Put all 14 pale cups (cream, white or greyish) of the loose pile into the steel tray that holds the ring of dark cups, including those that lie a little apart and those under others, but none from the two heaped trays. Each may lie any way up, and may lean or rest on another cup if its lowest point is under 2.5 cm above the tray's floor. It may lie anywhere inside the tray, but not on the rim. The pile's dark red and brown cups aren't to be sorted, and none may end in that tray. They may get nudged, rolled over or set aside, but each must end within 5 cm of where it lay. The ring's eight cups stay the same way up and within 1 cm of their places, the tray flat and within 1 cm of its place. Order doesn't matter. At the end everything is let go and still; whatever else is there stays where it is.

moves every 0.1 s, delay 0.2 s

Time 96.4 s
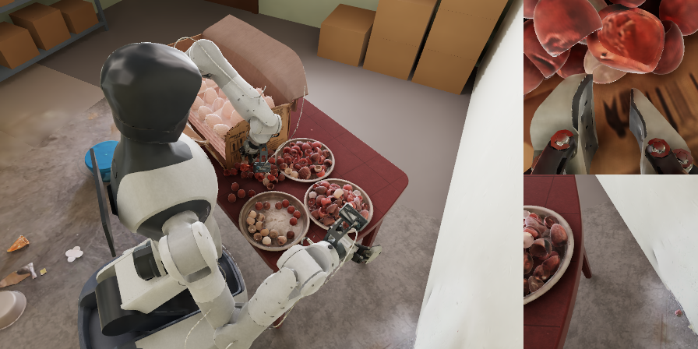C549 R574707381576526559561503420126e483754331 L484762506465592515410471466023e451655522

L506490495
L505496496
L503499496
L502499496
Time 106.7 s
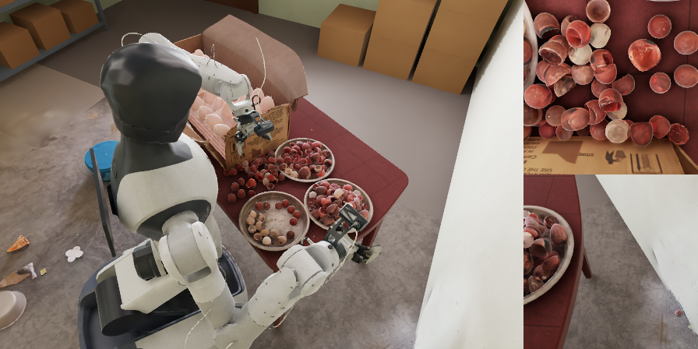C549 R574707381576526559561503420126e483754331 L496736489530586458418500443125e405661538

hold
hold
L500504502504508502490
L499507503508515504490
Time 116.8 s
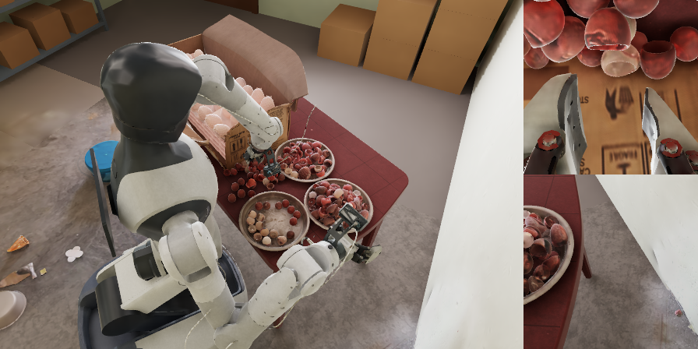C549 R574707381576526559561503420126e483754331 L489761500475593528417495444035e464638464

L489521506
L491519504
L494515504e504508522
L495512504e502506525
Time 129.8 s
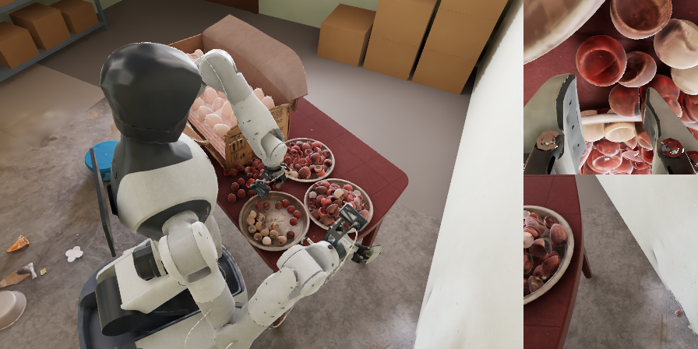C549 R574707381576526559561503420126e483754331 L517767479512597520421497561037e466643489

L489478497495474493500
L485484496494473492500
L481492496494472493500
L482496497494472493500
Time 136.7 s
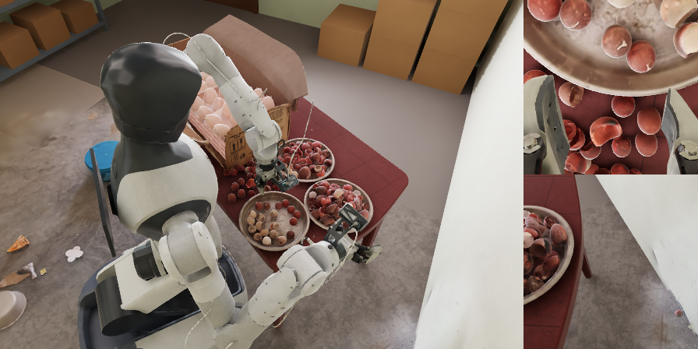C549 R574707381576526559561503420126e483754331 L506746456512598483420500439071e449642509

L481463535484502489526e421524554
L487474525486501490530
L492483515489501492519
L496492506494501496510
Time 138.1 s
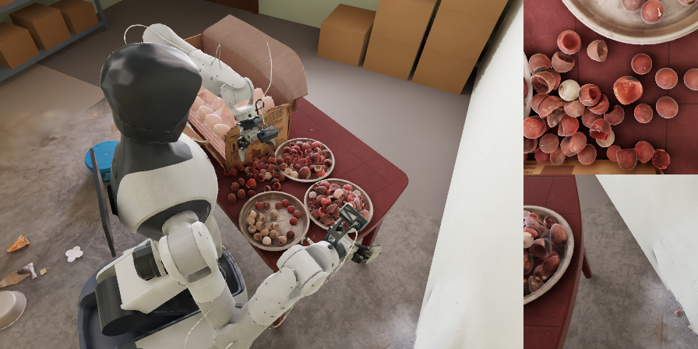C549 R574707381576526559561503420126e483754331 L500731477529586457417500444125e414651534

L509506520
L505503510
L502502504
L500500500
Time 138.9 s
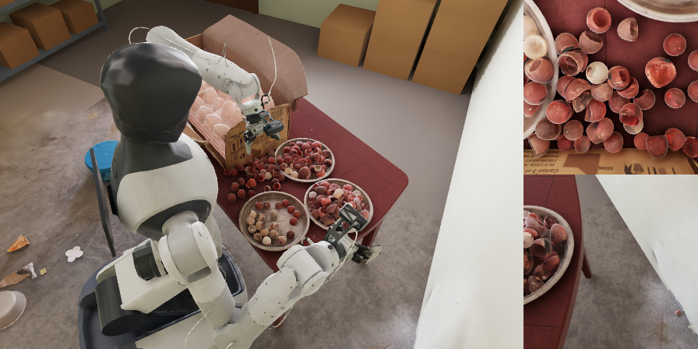C549 R574707381576526559561503420126e483754331 L504734488530588462420501440119e416652534

L472542514519485511471
L467547514519484512460
L468546513519484512470
L475535509517487511463
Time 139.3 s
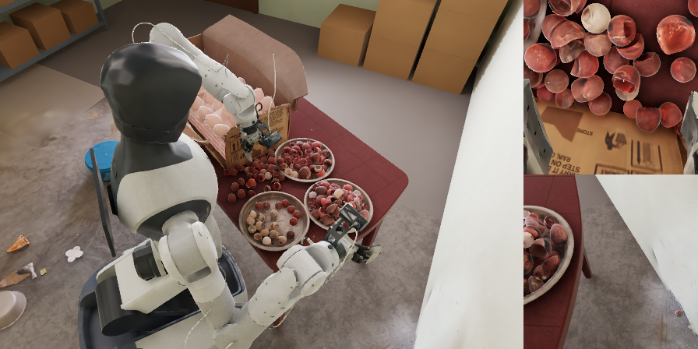C549 R574707381576526559561503420126e483754331 L495749494523597493436509424072e423648530

L483523505514490509476
L493510501507495505488e520502493
L498503499
hold
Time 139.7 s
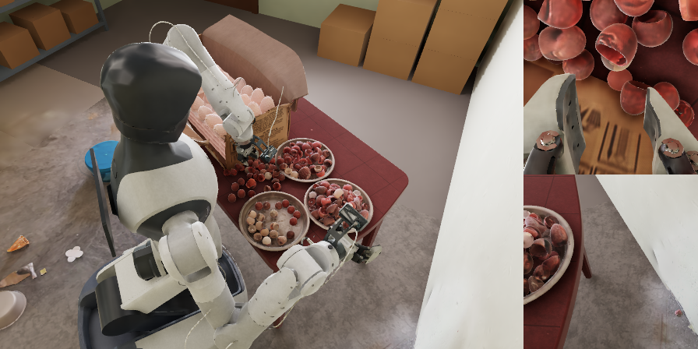C549 R574707381576526559561503420126e483754331 L487759496510598514446517418035e435646525

hold
hold
L498507503
L495515507
L491522509501499502500
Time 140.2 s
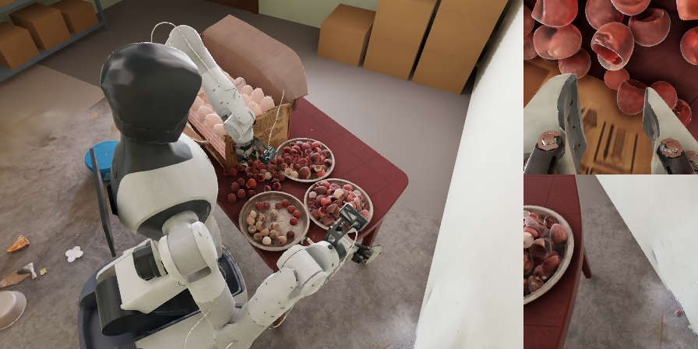C549 R574707381576526559561503420126e483754331 L488760497511598514446518418035e437647525

L491526509501499503500
L495525507
L497522505501500502500
L498518504
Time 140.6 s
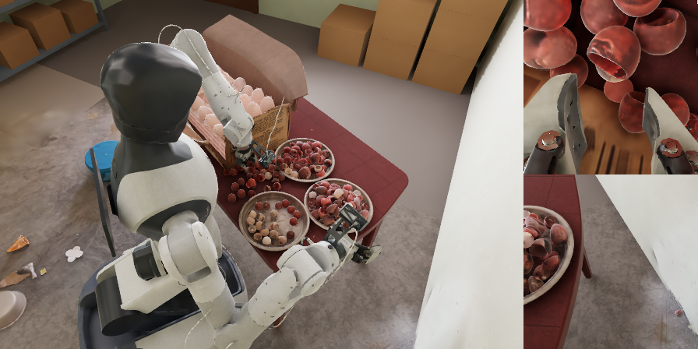C549 R574707381576526559561503420126e483754331 L486769500508598515446517417035e440651526

L499515503
L499510502
L500506501
L500503501500500501474
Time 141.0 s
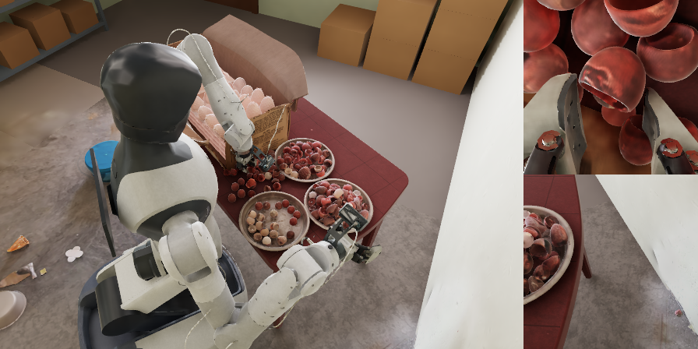C549 R574707381576526559561503420126e483754331 L485775501507598516446517418035e443654526

L500502500500500501474
L499501500500500500485
L499501500500500500485
L499501499500500500485
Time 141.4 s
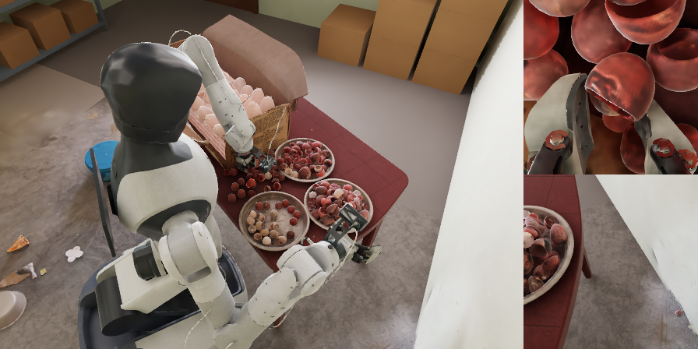C549 R574707381576526559561503420126e483754331 L486776501507598516446517418025e444654526

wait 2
L499499499
L499497499
L498491498
L498486498
L499482497
L500481496
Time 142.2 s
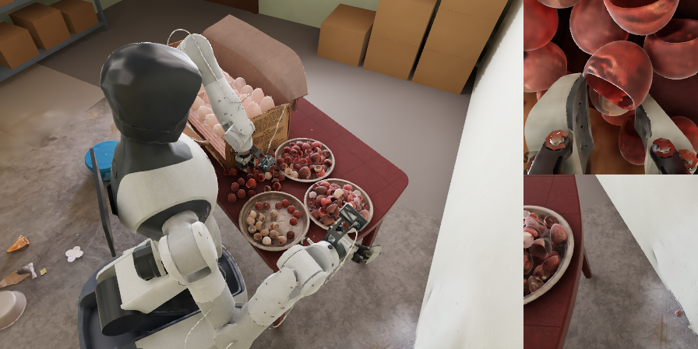C549 R574707381576526559561503420126e483754331 L485773501507598516446517418025e442653526

L500482496
L500484497
L500491498
L501497499
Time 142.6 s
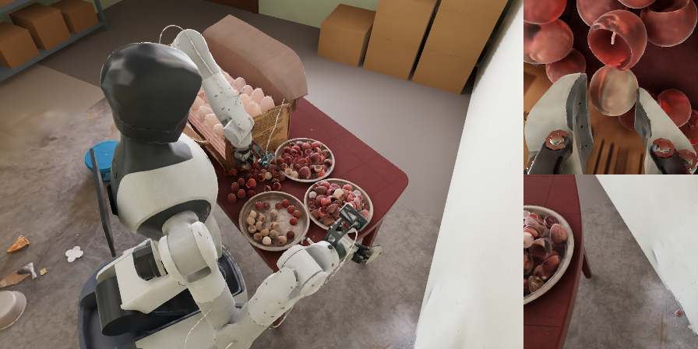C549 R574707381576526559561503420126e483754331 L484766500507598516446517418025e439649526

hold
hold
hold
hold
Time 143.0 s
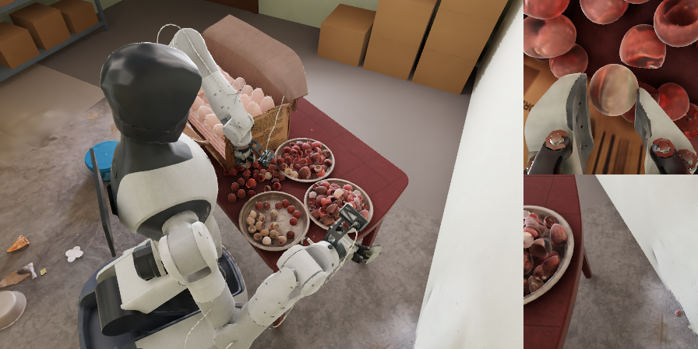C549 R574707381576526559561503420126e483754331 L485765500507598516446518418025e438649526

hold
L504495492499501501490
L508490484498503501490
L519483468498505500490
L525479456498505501490
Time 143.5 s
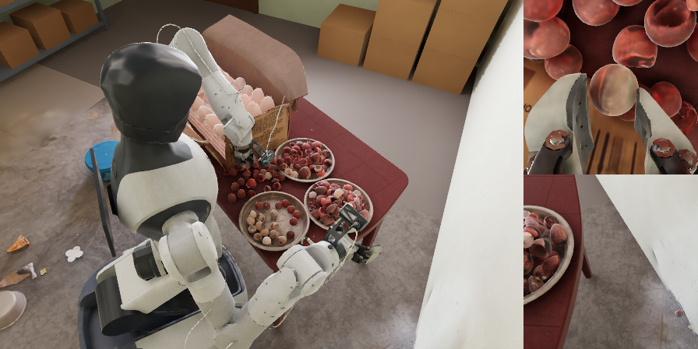C549 R574707381576526559561503420126e483754331 L486764496506599514444515418025e441648524

L531484446497507501490
L533491443497507501490
L532497441497507501490
L532501441497507501490
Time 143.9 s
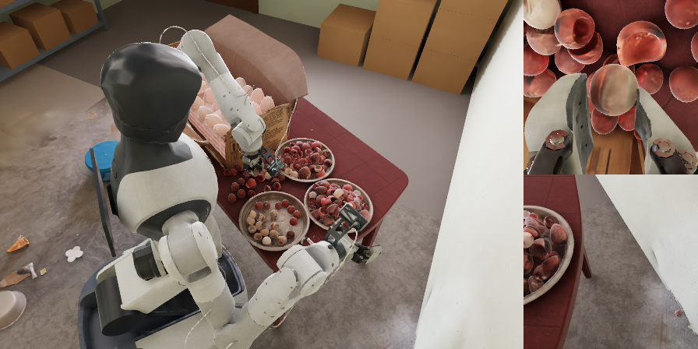C549 R574707381576526559561503420126e483754331 L496757476504599510438511422025e452647514

L532502441497507502490e537520467
L532502440496507502490e534521465
L531502440495506501490
L530502444497505501490
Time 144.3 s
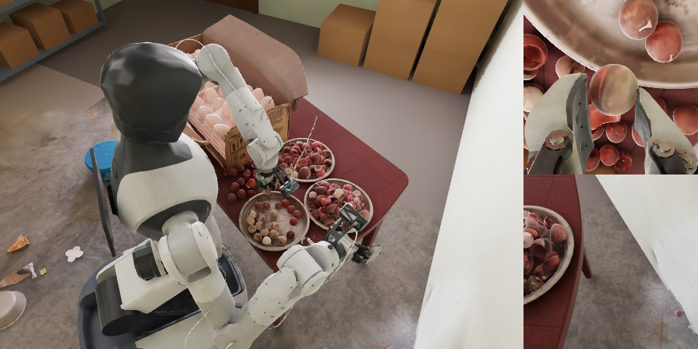C549 R574707381576526559561503420126e483754331 L509758452502600505430505429025e466653500

L525510454497505501490
L521517462497505501490
L513523477498503501490
L508525487499502501490e508513480
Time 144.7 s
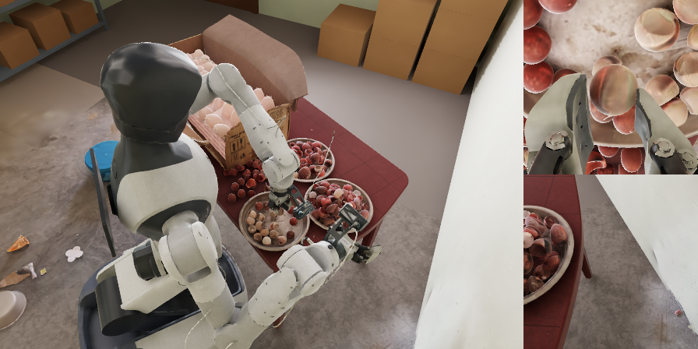C549 R574707381576526559561503420126e483754331 L519761433500600501424501435025e475660486

L503521497500501501514e504505485
L502514501501500500507
L502507502
L501503501
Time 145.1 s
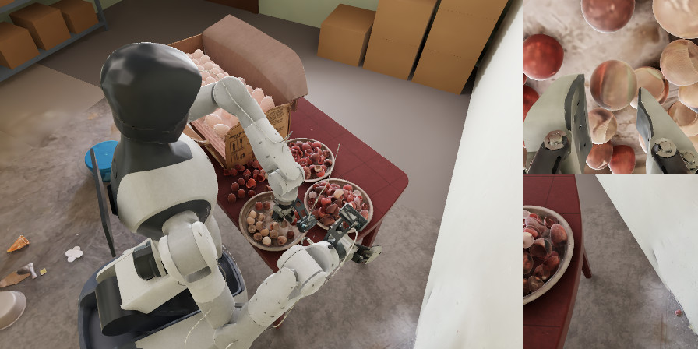C549 R574707381576526559561503420126e483754331 L521769429499600500423499436033e478665480

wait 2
L501499501
L500497501
L500491501
L499487502
L499483505e494483502
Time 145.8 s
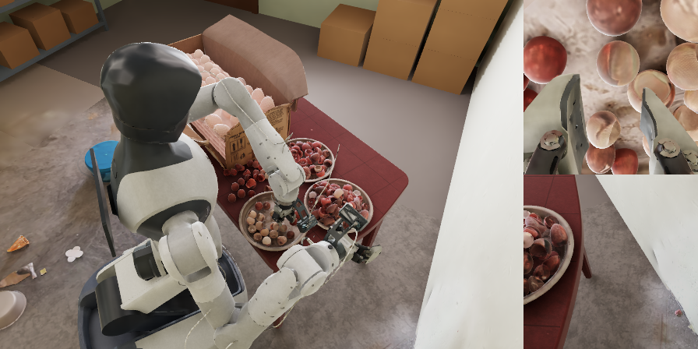C549 R574707381576526559561503420126e483754331 L521768430499600500423499436032e478664480

L497481508e493481504
L497483517501502499500
L493485522501503500500
L491490526501510500500
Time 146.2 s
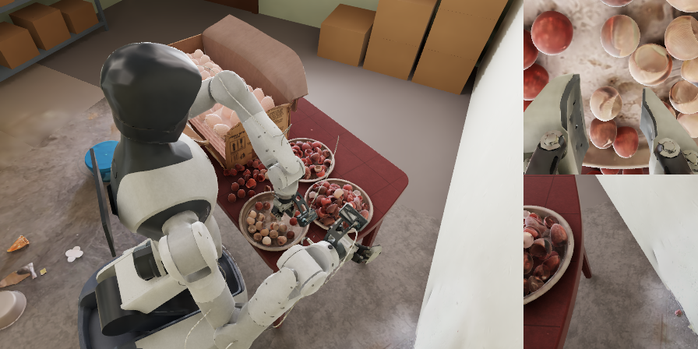C549 R574707381576526559561503420126e483754331 L520762433499600500423499437032e475658483

L491494528502517501500
L490497528503520502500
L491498528503523502500
L490499528503526502500
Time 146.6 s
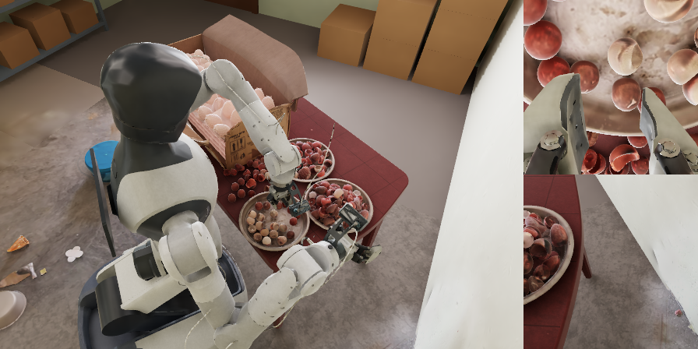C549 R574707381576526559561503420126e483754331 L516759444498600502410499455032e472654489

L490499528503527502500
L490499528503529502500
L490499528503530503500
L489499527504531503500
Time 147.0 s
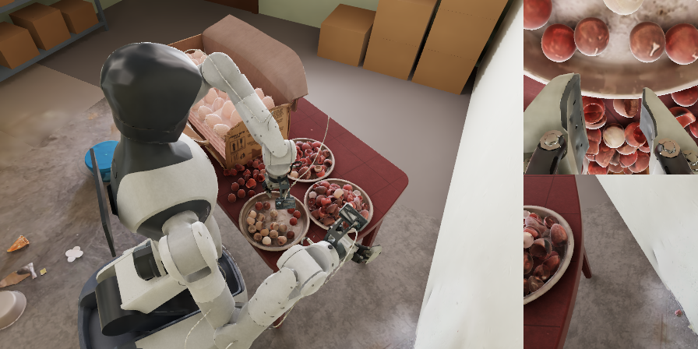C549 R574707381576526559561503420126e483754331 L513758455498600508400498497032e468652496

L490499526504532503500
L488500524503532503500
L488500524502532503500
L487501523502532504500
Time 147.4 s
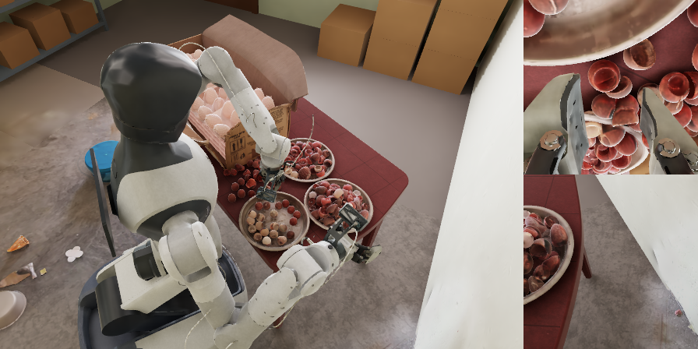C549 R574707381576526559561503420126e483754331 L510758468500599516410493544032e464651503

L488499529504532503500e485475496
L489500531505533503500e485483504
L488501529505533504500
L488502525504531504500
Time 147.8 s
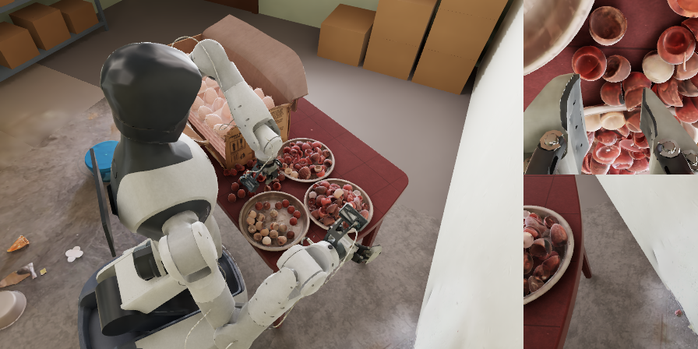C549 R574707381576526559561503420126e483754331 L507758477505598519440488579032e459646506

L489502522503529503500e489476487
L492501518503525503500e492476482
L494500517505523502500
L496501511503519502500
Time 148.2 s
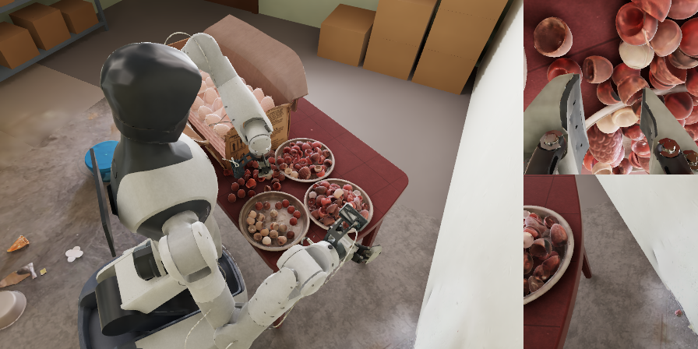C549 R574707381576526559561503420126e483754331 L504759485509598520481482597032e454640505

L495501507502517502500
L498500504501510501500
L498500501
hold
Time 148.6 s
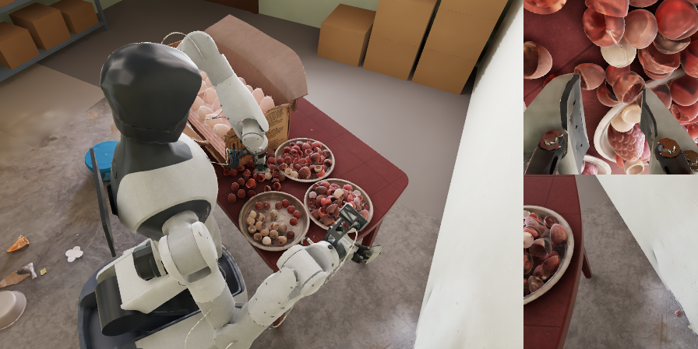C549 R574707381576526559561503420126e483754331 L503759488512597520504479598032e453637502

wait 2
L505506502
L510513503
L512519504
L512521504
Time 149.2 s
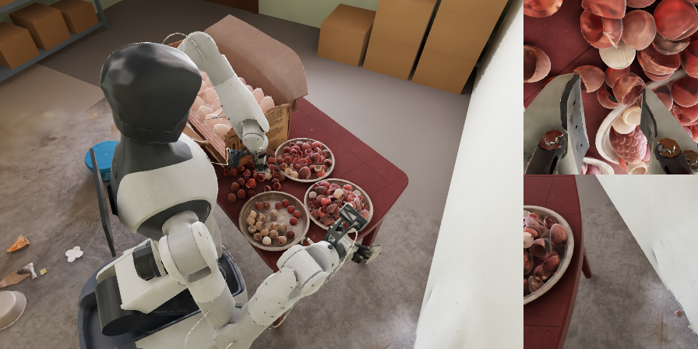C549 R574707381576526559561503420126e483754331 L505761488512597520504479598032e455638502

L508521504
L505520504
L502517503
L501515502
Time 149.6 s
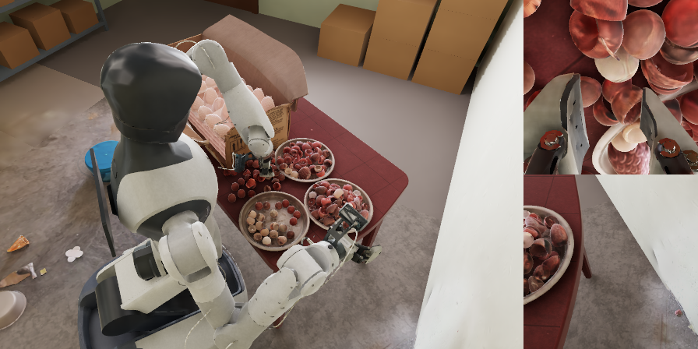C549 R574707381576526559561503420126e483754331 L509769490512597520504479598032e460644502

L501513500
L501511500
L499508500
L497507501
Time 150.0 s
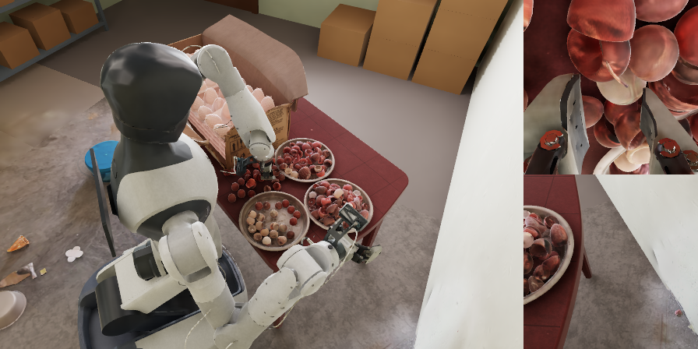C549 R574707381576526559561503420126e483754331 L510774490513597520505479598032e463647502

L496505502
L496504502
L496503502
L496503502
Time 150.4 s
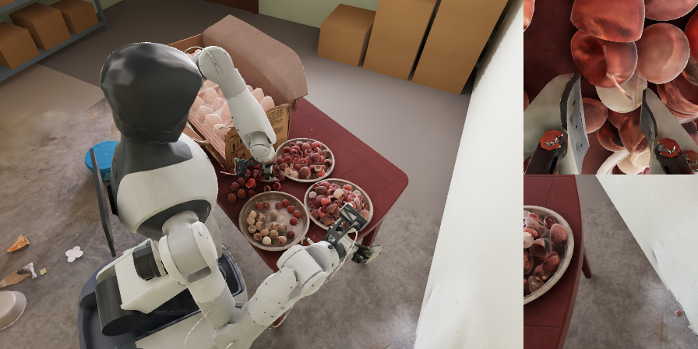C549 R574707381576526559561503420126e483754331 L510775489513597520505480598032e463648502

L496503502
L496503502
L496503502
L496503502
L496503502
L496503502
L497503502
L497503502
L496503502
L496502502501499500477
L497501502501499500477
L497501500500500501486
L498501500500500501486
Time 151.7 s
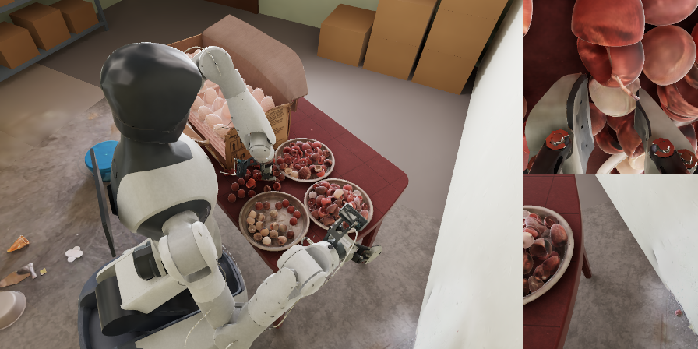C549 R574707381576526559561503420126e483754331 L510775490513597521504479598025e464649502

L498501500500500501486
L498501500
L498501500
L498501500
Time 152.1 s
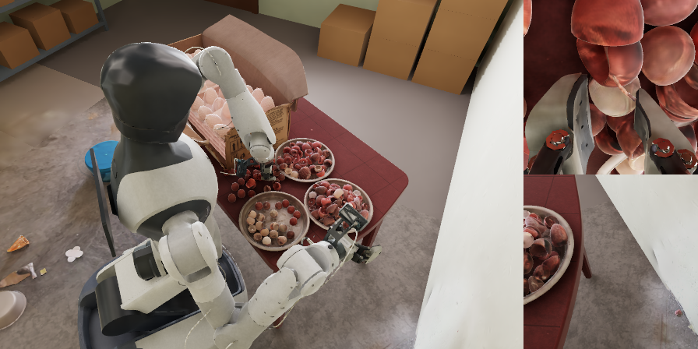C549 R574707381576526559561503420126e483754331 L510775490513597521504479598025e463648501

L498501500
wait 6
L498494499
L497488497
L499472494
L501459491
L503462492
L504470494
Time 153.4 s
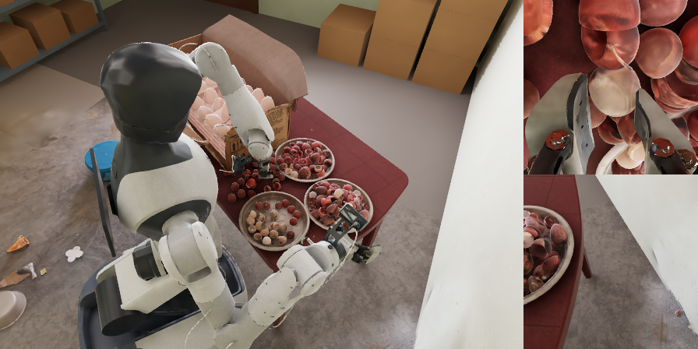C549 R574707381576526559561503420126e483754331 L506766488510597521504479598025e460643501

L503483496
L505492497
L504497498
L504497499
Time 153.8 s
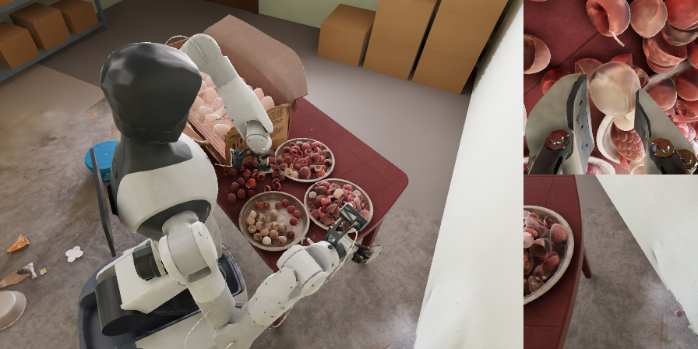C549 R574707381576526559561503420126e483754331 L506760487511597521505479598025e455638500

L505497499
L505497499
L504498499
L502498499
L502499500
hold
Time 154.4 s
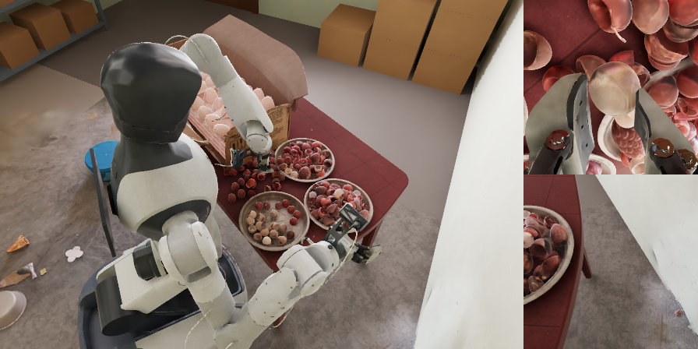C549 R574707381576526559561503420126e483754331 L507759487512597521505479598025e455637500

hold
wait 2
L502499493499492500490
L503497486497485499490
L509496470495481499490
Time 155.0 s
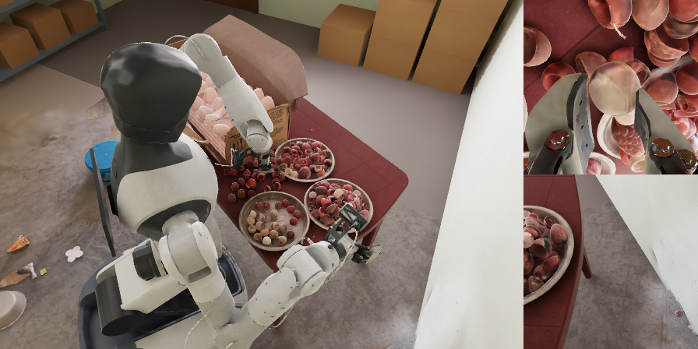C549 R574707381576526559561503420126e483754331 L507759486511597521499479598025e456638500

L512496459495477500490
L517497449495474499490
L518500445494473499490e522511472
L518502444493472499490e521508465
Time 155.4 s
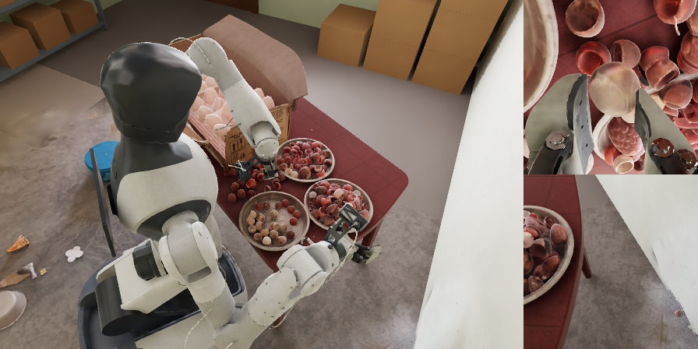C549 R574707381576526559561503420126e483754331 L511757472505598518464485592025e461642496

L519501449495471498490
L517505453495472499490
L515508457495473499490e511504457
L511516470495475499490e509505463
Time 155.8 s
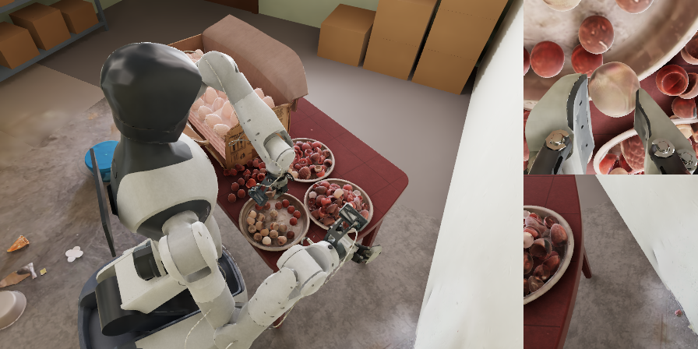C549 R574707381576526559561503420126e483754331 L517758450500600508427494568025e469647484

L510522485497477498490
L505524494498481499490
L502522498499487500490
L501515501499493500514e507514508
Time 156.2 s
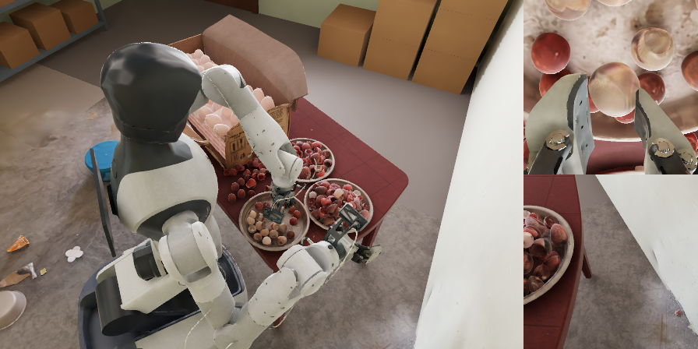C549 R574707381576526559561503420126e483754331 L521766440500600501408499540025e473650474

L500510501500498500508e505513512
L499505498499500500505
L499502497
hold
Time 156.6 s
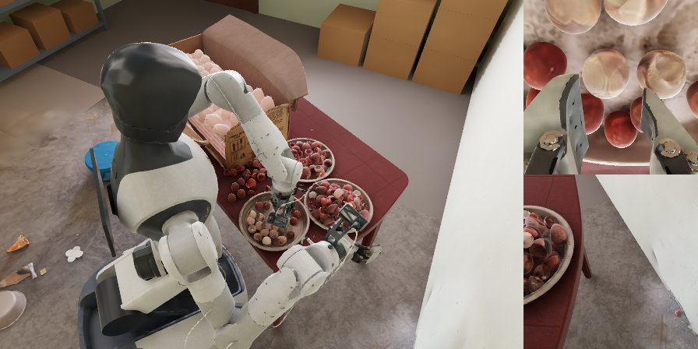C549 R574707381576526559561503420126e483754331 L521771440500600501406500534033e475654475

hold
hold
L499496499
L499491500
L497480505
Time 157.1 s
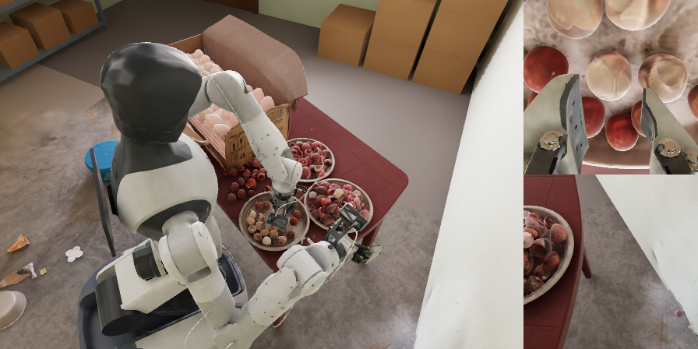C549 R574707381576526559561503420126e483754331 L521770440500600500406500535033e474653476

L495473509
L488474520500491500500e485478521
L481479529500483500500e481477525
L478488536500478500500
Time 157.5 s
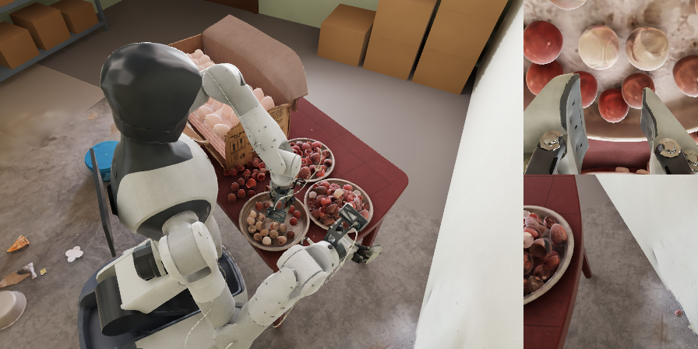C549 R574707381576526559561503420126e483754331 L518761444500600500404500529033e470647480

L476495540500474500500
L475498542501471501493
L475498542501469501493
L476499541501468500493
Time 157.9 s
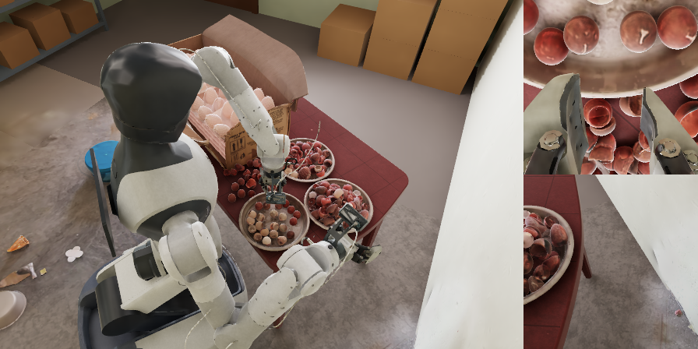C549 R574707381576526559561503420126e483754331 L509758459500600499400499491030e462639489

L475500541501468500500
L478502534501470501500e483497525
L482503529501472501500e486500524
L487503518499476501500
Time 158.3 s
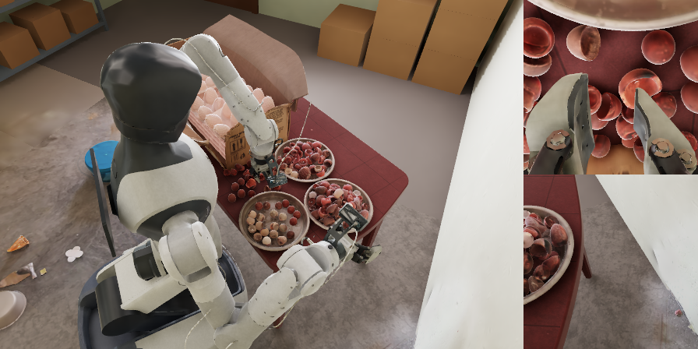C549 R574707381576526559561503420126e483754331 L500758474500600500415500447024e455635497

L491502512500480501500
L497501507501489500500
L498500503
hold
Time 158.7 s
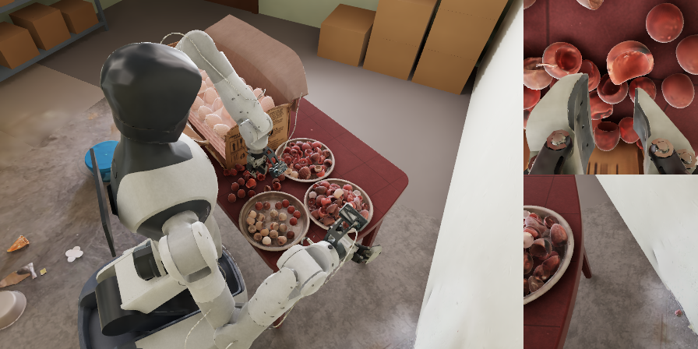C549 R574707381576526559561503420126e483754331 L496759479499600500433500426024e452636502

hold
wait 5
L497506503500500500495
L493513505500500500495
L490520506499500500495
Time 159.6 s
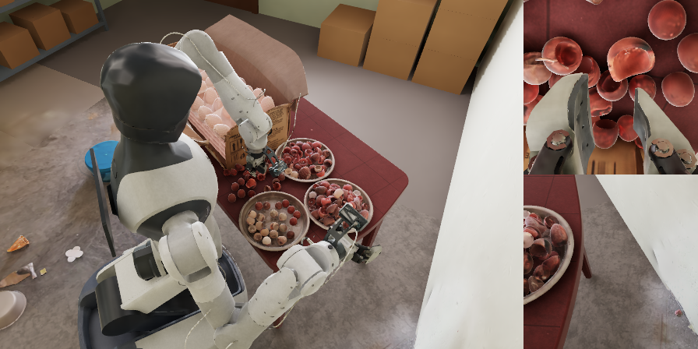C549 R574707381576526559561503420126e483754331 L495760480500600500433500426022e452636502

L490524505
L492523504
L495520501
L498516500
